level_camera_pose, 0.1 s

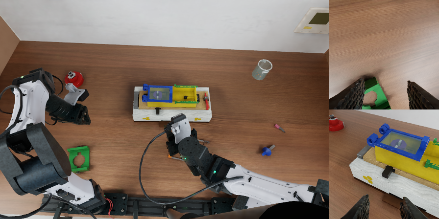R 36 672 273, -43 37 82, 89 0 46, 29. L -280 709 310, 31 95 3, 93 -30 -23, 41. Camera 836, 2 89 45, 100 -2 0
R509668318457537582589500546029 L430677327531595503593470477041

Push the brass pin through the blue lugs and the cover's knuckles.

R509668318457538582589500546030 L421679324523597498597477491041
